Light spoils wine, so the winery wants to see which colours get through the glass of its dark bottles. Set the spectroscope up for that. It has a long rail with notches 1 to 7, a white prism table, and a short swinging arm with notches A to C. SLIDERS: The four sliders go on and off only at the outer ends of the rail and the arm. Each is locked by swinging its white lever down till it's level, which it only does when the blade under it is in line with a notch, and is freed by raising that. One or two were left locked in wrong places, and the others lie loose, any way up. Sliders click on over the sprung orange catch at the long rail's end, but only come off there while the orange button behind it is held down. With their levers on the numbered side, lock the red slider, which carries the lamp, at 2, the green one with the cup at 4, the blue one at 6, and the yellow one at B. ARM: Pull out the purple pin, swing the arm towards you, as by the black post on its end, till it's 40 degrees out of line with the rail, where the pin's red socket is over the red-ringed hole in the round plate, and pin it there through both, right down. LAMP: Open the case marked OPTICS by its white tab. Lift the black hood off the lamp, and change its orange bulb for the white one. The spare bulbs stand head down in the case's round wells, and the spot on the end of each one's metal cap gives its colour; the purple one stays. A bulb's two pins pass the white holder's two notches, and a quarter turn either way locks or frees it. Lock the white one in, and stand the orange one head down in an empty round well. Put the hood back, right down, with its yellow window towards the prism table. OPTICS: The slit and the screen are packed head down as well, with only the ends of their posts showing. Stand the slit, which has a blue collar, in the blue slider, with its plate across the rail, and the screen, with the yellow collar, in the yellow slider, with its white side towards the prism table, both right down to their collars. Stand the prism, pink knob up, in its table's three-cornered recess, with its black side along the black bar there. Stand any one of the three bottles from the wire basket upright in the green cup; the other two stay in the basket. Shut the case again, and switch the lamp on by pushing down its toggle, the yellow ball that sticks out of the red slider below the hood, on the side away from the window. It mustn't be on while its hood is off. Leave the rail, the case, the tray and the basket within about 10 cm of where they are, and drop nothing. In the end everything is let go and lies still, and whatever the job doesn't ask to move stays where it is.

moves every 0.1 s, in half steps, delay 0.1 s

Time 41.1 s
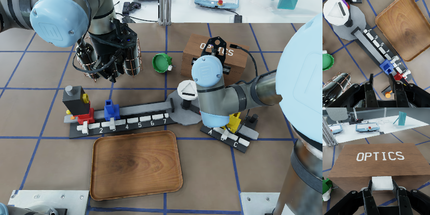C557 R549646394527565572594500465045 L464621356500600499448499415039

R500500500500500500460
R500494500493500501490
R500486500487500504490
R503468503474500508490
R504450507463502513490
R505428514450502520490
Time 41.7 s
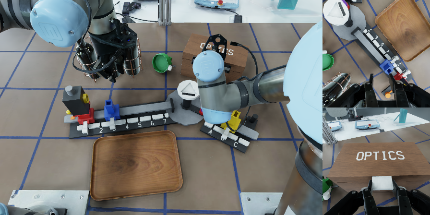C557 R549644394525570567594500465046 L464621356500600499448499415039

R508414520440502524490
R512406527433502528490
R516402532428502529490
R520404539426500529490
R523406545426500529490
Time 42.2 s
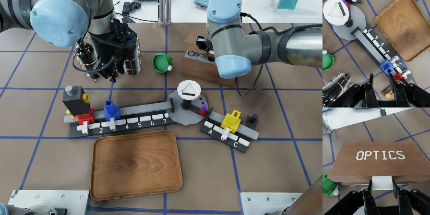C557 R550633399515591539594500465045 L464621356500600499448499415039

R525412553426500529490
R528418559426500529490
R532426569443502521490
R535434577461502514490
R539444587477502508490
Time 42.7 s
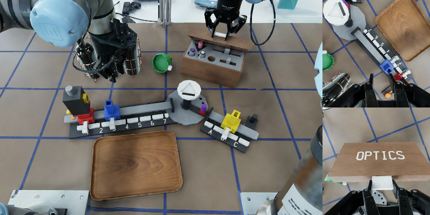C557 R554621409501600505594500465046 L464621356500600499448499415039

R540452595489500503490
R541462602
R541472604
R542484606
R544494607
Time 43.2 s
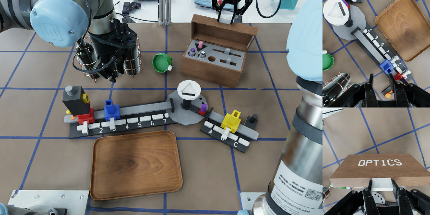C557 R560615424500600500594500465046 L464621356500600499448499415039

R542506606
R542514606
R538522596
R534528586
R526528566
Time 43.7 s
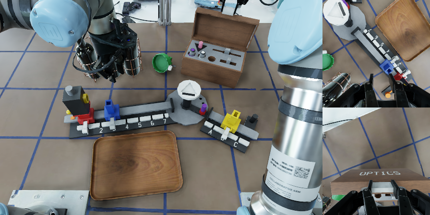C557 R566617439500600500594500465046 L464621356500600499448499415039

R518526549
R512518530
R507512516
R504508507
R501506501
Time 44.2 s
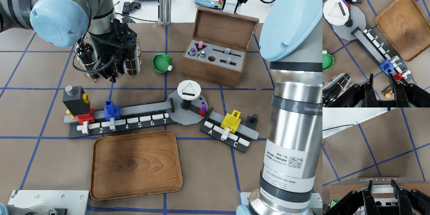C557 R569619445500600500594500465046 L464621356500600499448499415039

hold
hold
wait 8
R499502499500500500517 L487500498500492500506
R499502499500500500517 L473498495500486500506
R499496499500500500517 L435494487500466500506
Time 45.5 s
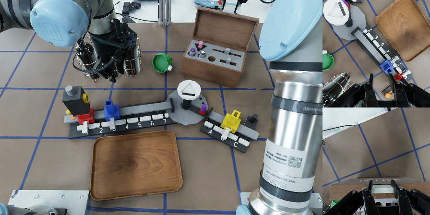C557 R569620446500600500594500465045 L463621356500600499449499414039

R500488497500500500517 L400490476500448500506
R500466497500500500517 L361484466500428500500
R500444497 L334482458500412500500
R500436500 L324482457500408500500
R500436500 L326482455500408500500
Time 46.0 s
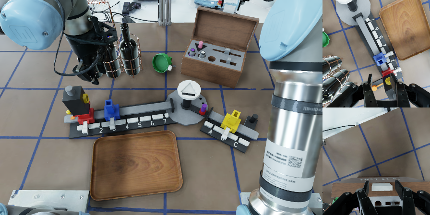C557 R569616445500600500594500465062 L445619353500600500479500402045

R499452499 L357486462500424500500
R499470499 L386488470500440500500
R499482499 L427492478500460500500
R499490499 L457496486500476500500
R499494499 L476498492500488500500
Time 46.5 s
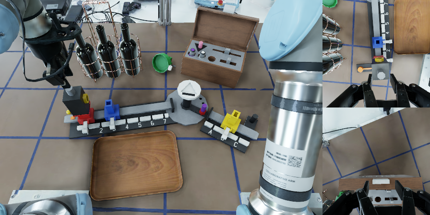C557 R569610445500600500594501465062 L427617348500600500513500401045

L489500494500494500500
L494502497
L497502497
hold
hold
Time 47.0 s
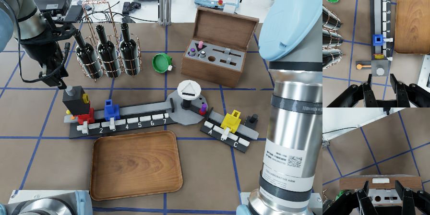C557 R569610445500600500594500465062 L425617347500600500516500401045

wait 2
L501514501
L501530501
L501556501
L501576501
L501576501
L503568500
L503548500
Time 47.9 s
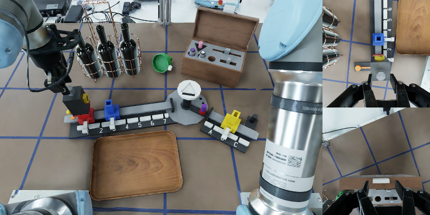C557 R569610445500600500594500465062 L425626347500600500516500401045

L503530500
L501516501499500499460
L501508501499500499460
L501502501500500500460
hold
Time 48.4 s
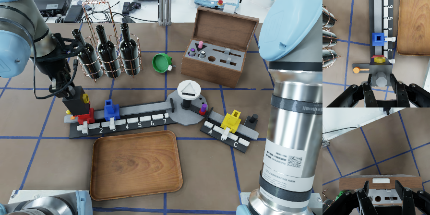C557 R569610445500600500594500465062 L426630347500600500516500401039

L500498500500500500468
L500496500499500501478
L500498500499500501478
L499498499499500501478
hold
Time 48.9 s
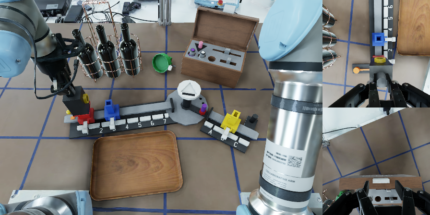C557 R569610445500600500594500465062 L426630347500600499516499401023

hold
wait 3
L501490501
L501480501
L501460501
L501442501
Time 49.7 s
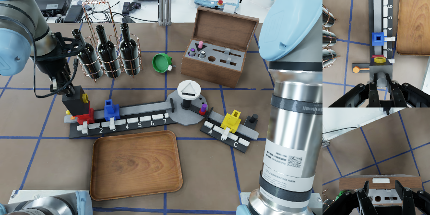C557 R569610445500600500594500465062 L426629347500600499516499401023

L500418500
L500402500
L500388500
L500380500
L494378503
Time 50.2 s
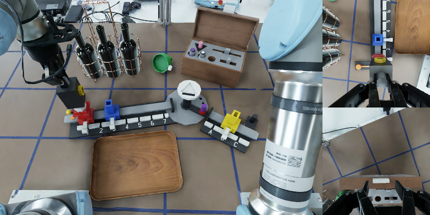C557 R569610445500600500594500465062 L426615348500600499516499401023

L489380505
L458404523
L430428536
L388456559
L355476576
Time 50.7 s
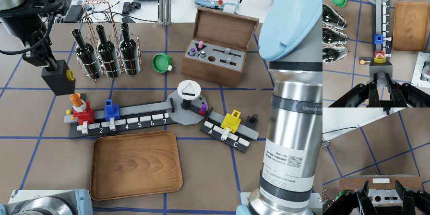C557 R569610445500600500594500465062 L420600351500600499516499401023

L330490588
L316496597
L319516594
L328536588
L356582572
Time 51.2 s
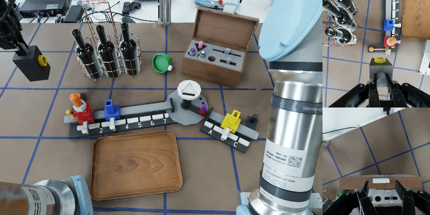C557 R569610445500600500594500465062 L395600364500600499516499401023

L382624559
L405660548
L420688540
L431694535
L437694532
